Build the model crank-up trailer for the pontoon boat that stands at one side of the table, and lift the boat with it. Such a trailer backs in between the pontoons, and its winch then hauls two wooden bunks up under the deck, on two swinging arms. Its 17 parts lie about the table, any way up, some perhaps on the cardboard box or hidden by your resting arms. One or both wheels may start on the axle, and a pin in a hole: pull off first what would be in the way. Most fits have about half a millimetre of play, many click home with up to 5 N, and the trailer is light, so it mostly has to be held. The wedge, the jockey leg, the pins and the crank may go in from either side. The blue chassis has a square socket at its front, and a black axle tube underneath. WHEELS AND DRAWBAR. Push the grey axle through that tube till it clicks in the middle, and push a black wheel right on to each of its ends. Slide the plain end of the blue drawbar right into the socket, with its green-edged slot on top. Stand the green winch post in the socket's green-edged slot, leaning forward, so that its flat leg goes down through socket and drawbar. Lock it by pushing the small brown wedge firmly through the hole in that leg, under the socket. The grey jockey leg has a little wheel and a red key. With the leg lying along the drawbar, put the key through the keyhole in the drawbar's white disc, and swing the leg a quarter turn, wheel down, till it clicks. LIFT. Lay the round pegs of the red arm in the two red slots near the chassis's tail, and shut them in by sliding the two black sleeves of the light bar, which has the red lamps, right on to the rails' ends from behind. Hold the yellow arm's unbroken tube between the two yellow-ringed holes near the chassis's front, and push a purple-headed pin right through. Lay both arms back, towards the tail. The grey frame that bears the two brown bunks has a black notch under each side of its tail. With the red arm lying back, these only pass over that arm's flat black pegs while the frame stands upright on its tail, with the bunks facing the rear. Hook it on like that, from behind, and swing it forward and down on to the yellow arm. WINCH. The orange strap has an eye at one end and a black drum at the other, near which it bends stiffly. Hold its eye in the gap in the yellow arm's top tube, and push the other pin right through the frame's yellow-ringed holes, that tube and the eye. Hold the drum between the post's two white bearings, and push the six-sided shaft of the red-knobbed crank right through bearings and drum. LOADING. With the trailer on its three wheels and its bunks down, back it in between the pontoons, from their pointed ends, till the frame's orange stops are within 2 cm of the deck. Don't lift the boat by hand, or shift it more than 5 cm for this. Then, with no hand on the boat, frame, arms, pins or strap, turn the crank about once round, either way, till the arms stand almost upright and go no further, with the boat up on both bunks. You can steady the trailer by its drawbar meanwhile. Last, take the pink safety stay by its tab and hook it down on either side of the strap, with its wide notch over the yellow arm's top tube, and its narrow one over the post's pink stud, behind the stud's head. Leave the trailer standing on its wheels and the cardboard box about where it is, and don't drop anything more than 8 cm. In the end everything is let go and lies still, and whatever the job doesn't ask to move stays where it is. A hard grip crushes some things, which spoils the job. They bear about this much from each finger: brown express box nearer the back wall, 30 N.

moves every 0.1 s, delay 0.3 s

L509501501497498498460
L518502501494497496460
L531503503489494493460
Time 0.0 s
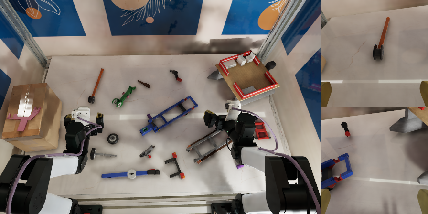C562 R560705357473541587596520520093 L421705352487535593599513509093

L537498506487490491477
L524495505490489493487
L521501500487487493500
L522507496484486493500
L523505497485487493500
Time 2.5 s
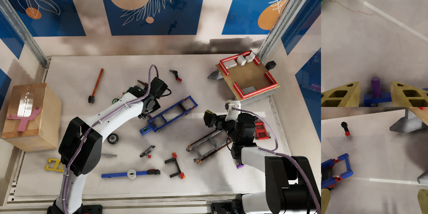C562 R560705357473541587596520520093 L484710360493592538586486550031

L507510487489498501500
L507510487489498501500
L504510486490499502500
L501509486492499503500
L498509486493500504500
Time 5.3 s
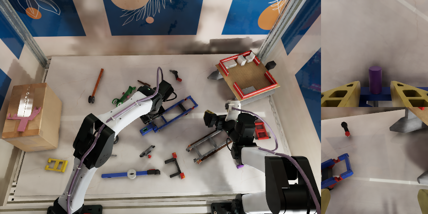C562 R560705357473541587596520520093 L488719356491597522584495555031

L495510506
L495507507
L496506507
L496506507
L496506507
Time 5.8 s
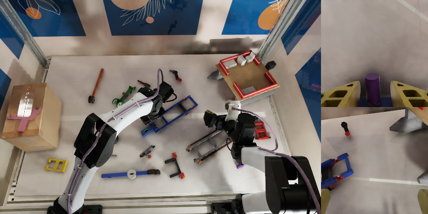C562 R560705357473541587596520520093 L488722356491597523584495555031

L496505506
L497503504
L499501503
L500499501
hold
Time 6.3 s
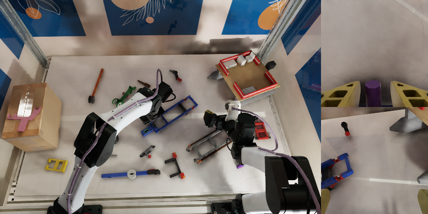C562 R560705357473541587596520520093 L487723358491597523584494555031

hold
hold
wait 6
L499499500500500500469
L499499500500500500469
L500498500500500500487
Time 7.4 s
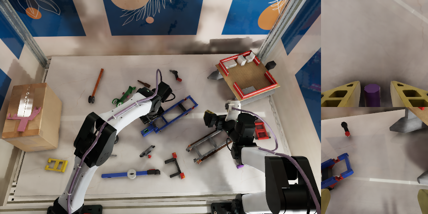C562 R560705357473541587596520520093 L487724358492597524584494554031

L500498500500500500487
L500498500500500500487
L499498504
L497498507
L495498510
L493498512
L494498514
L495498514
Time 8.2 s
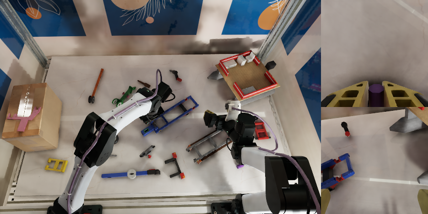C562 R560705357473541587596520520093 L487724358491597524584494554014

L497498514
L496499513
L496499512
L495500511
L495500511
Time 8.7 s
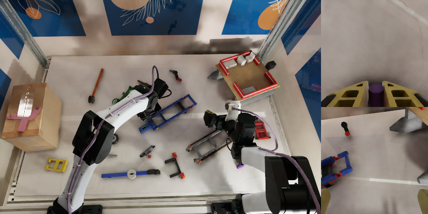C562 R560705357473541587596520520093 L484723362492597525584493554014

L494500510
L494500510
L494500510
L495500510
L495500509
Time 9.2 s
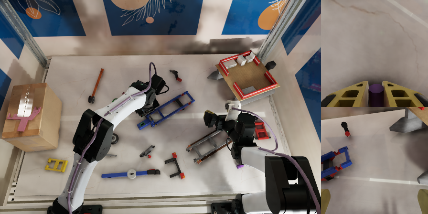C562 R560705357473541587596520520093 L482723367492596526584493554014

L495500508
L495500508
L497501506
L497501506
L497501505
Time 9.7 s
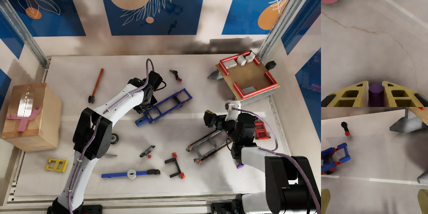C562 R560705357473541587596520520093 L479723370491596526584493554014

L498501505
L497501506
L497501506
L498501505
L499501503
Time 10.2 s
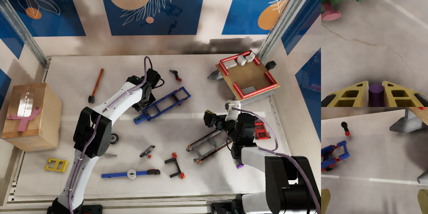C562 R560705357473541587596520520093 L477723373491596526584493554014

hold
L502501500
L502501500
L502501500
L501501499
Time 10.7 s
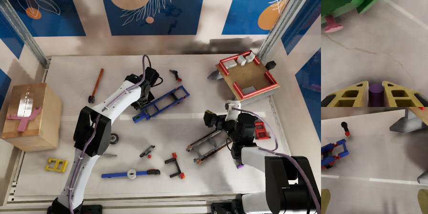C562 R560705357473541587596520520093 L476723375490596526584494554014

hold
hold
hold
hold
hold
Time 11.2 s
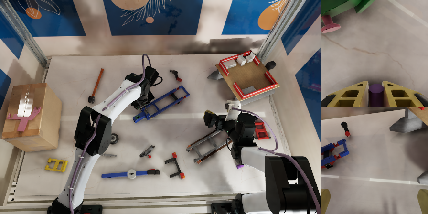C562 R560705357473541587596520520093 L477723375492597524584494554014

L493492502500502500490
L485484504500503500490
L473477506499505500490
L465470507500507500490
L467466507501508500490
L466461506503509500490
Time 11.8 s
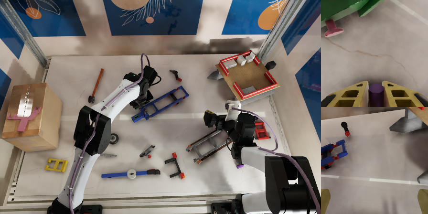C562 R560705357473541587596520520093 L474723375492597522585495553014

L466458503503511499490
L464458501503512499490
L460463500502513499490
L457469498502513500490
L458473495502514500490
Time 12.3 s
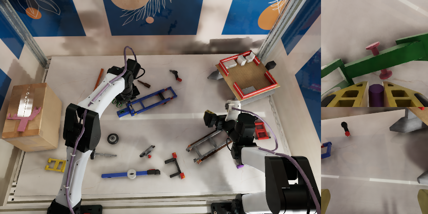C562 R560705357473541587596520520093 L459719378493598520588497547014

L459475494503514500490
L461476495504515500490
L461477497506515500490
L462479498508515499490
L463480499509515499490
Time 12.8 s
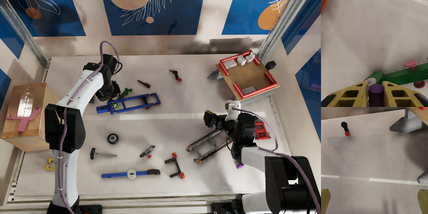C562 R560705357473541587596520520093 L440714376494598516594500535014

L463482499510515499490
L464486499510515500490
L464490497511516500490
L466491497511515501490
L479487502511512501490
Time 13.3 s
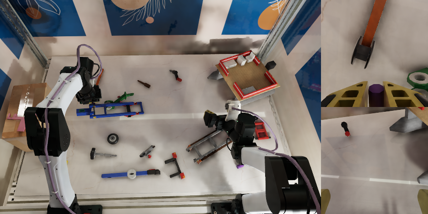C562 R560705357473541587596520520093 L422714372497599515598500522014

L485488506512511501490
L489491507512510501490
L489494503511509500490
L487493503511507500490
L491489506511505501490
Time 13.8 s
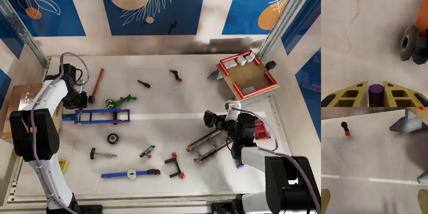C562 R560705357473541587596520520093 L410718367499599516600500510014

L496487510511504501490
L500487512511503501490
L501489511511503500490
L501491509510502500490
L501492509509501500490
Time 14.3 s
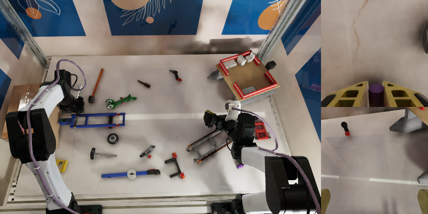C562 R560705357473541587596520520093 L406723365500599517600500504014

L500493509509501500490
L500493508508501500490
L500493507508500500490
L501493507507500500490
L501493506507500500490
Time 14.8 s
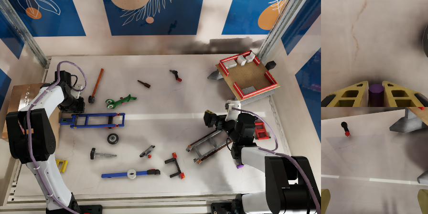C562 R560705357473541587596520520093 L406724365500598519600500502014

L501493506507500500490
L501493506507500500490
L500493506506500500490
L500493506505500500490
L501493506504500500490
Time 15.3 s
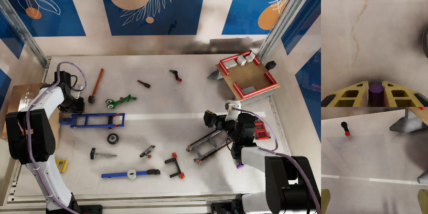C562 R560705357473541587596520520093 L406724366500598521600500502014

L500494504
L500494503
L500494502
L500495501
L500497501
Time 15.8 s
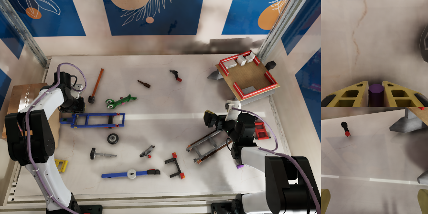C562 R560705357473541587596520520093 L406724367500597524600500502014

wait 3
L500503500
L500506500
L500506500
L500509500
L500512500
L500513499
L500512499
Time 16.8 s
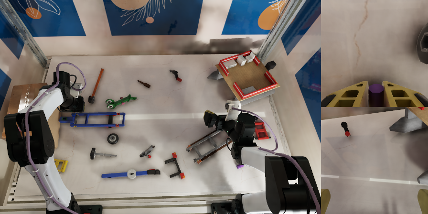C562 R560705357473541587596520520093 L406722367500597526600500501014

L500511498
L500510498
L500510498
L500509498498500500514
L500509498498500500512
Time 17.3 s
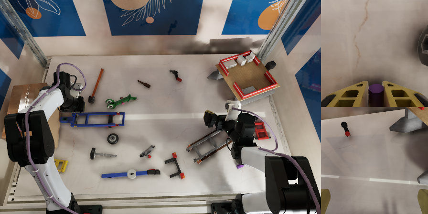C562 R560705357473541587596520520093 L406723368500596527600500501014

L500508498498500500510
L500509497
L500509496
L501508496
L500506497
